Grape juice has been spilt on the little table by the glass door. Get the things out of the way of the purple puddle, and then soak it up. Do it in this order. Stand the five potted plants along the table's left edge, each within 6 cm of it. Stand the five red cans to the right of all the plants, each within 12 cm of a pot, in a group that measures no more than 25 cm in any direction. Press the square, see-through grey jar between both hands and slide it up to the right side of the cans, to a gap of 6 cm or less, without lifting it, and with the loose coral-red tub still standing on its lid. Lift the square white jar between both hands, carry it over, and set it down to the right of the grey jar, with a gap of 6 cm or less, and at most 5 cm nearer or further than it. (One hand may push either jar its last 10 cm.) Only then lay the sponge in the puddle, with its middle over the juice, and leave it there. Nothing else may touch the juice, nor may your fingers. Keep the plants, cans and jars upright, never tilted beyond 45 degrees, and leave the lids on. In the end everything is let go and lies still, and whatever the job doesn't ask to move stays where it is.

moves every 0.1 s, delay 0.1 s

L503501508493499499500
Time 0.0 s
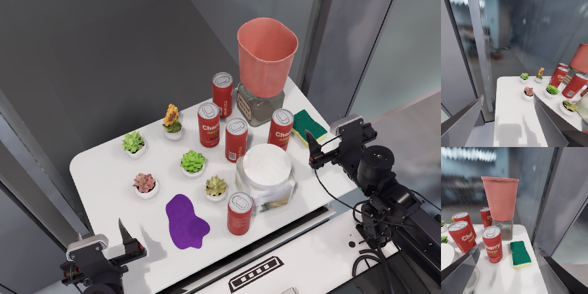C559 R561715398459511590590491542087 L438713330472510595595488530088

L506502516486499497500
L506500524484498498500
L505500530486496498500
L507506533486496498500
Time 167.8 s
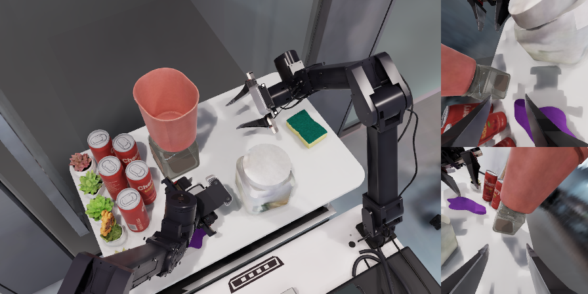C559 R508728411409531471459455579059 L489734362520553582558561447059

R521485497498502498500 L510504493495499491509
R525482493497503497500 L512504492495499490509
R532477493497505496500 L516503490495499488505
R521486495498503497500 L511503493496500492500
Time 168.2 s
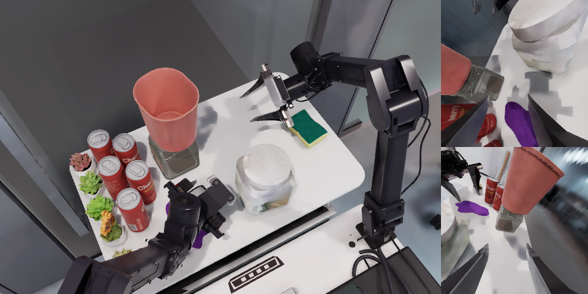C559 R516720411409532474462457581059 L493734360525554581567551446067

R521494488496505496508 L511503493496500491505
R526497481495507494508 L513503493495499489505
R533494479494509493505 L516502492495499487500
R522498487495506494500 L511502494496499491500
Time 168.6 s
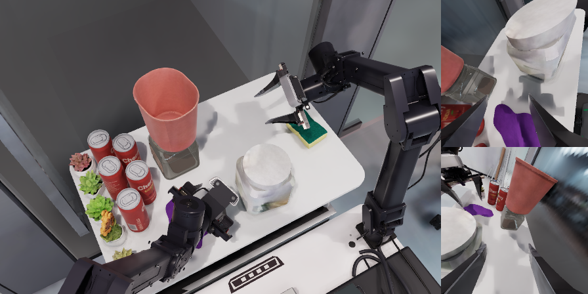C559 R525715405409535479466461585066 L497734357530554579573540445072

R520503484495506493505 L512502495496499491505
R524505478494508492500 L515501495496499490505
R530503474493510492500 L518500494495499488500
R521504483494507494500 L513501496497499491500
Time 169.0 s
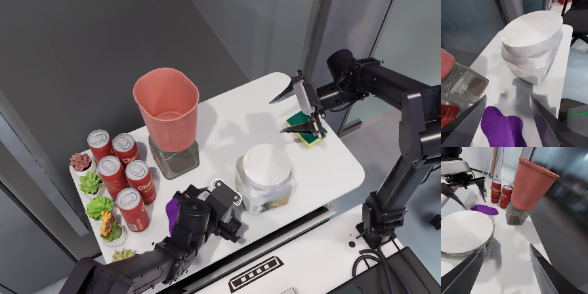C559 R533714398409540485471467590070 L502734355535553577578528444076

R520506482494507493500 L514501498497499491506
R523509477494509492500 L517501498496499489506
R528509471492511491500 L521502497495499488500
R519507481493507494500 L515500499497499491500
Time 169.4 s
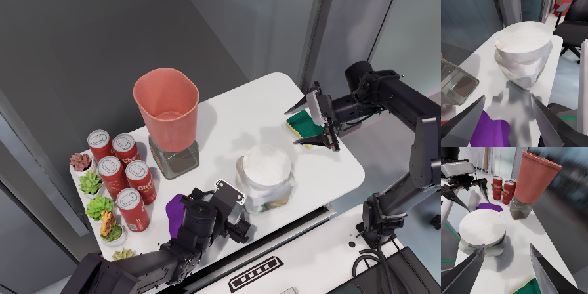C559 R541715390411545492478473594071 L507734354540552575582515445082

R517510480493508493508 L513500502498499493500
R520514475492510492508 L514500503498499494500
R521515474492511491505 L515500503498500494500
R517520475490512490505 L512500503499500495506
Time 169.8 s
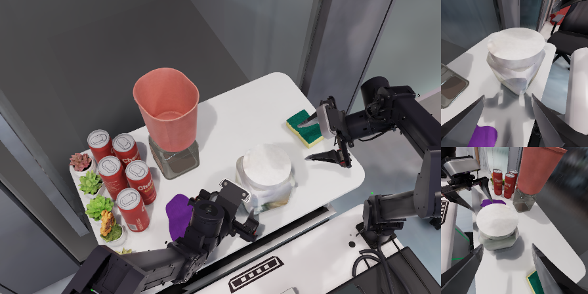C559 R548717382414551499487480597078 L512734354544551574584506446082

R514525473489513489500 L510501504499500496506
R510521481491511492500 L508501503
R504522488492510493500 L504500502
R499524491493510493500 L502500501
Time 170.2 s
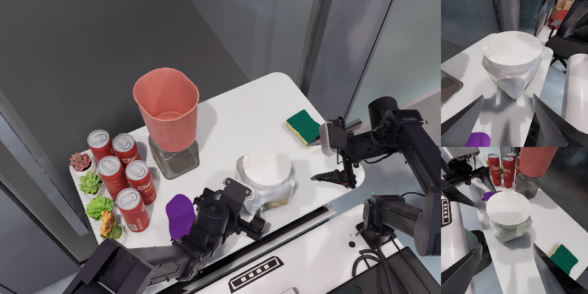C559 R551725374420559505499490599082 L514734355546550574584502446087

R499524492493510492500 L502501501
R500518496494509494500 L502501501
R499515499495507495506 L502501501
R498514500496506496506 L502501501
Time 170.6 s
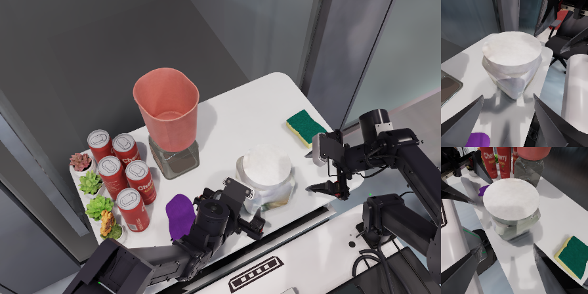C559 R550732371424565508507495600083 L514734355546550574584502446087

R498513501497505496500 L502500501
R499511502498505497500
R501508503498504497500
R500507502498503497500
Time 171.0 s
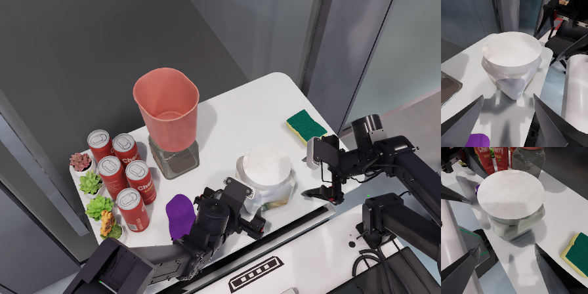C559 R549735370426567510511498599087 L515734355546550574584502446087

R499508501499503497500
R499510502499504497500
R500508503499504497500
R501505503499503498500
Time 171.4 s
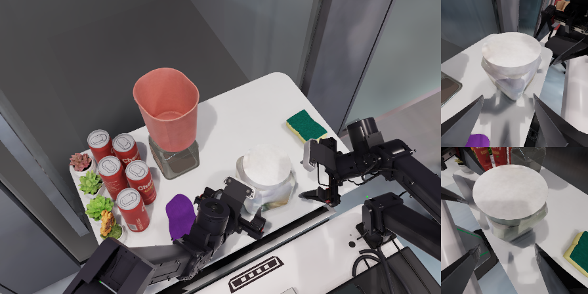C559 R548738370427568510513499599087 L515734355546549574584502446087

R502503503
R503503502
R502502502
R502502502
R502503502
R502503502
R502502502
R502502501
R502503501
R503503501
